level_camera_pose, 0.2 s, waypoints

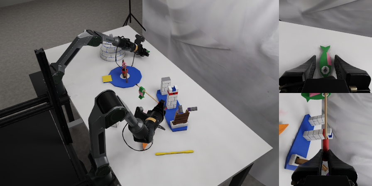R 100 850 799, 40 23 89, 25 -96 14, 11. L 30 992 1455, 54 64 55, 72 0 -70, 41. Camera 1009, 0 69 73, 100 0 0
R525712450540523589525404514011 L508748614554564555572500430041

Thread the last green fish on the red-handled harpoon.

R525712450540523589525404514000 L507748614553564556572500431014
